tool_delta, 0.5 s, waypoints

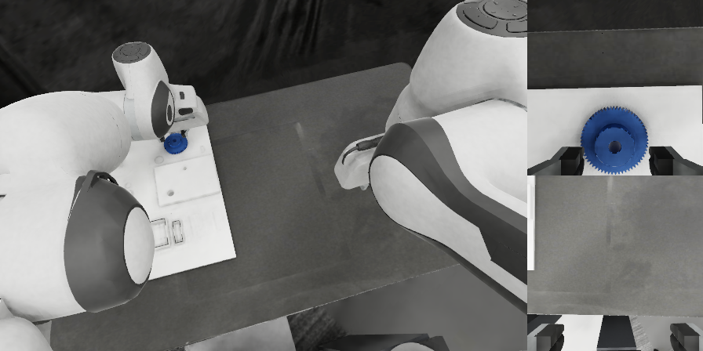R 198 474 228, 2 100 -3, 96 -1 29, 77. L -238 739 468, 2 100 0, 97 -1 24, 46. Camera 790, -1 90 43, 100 1 0

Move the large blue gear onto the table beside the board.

R500500500500500500501 L502499521502500498499
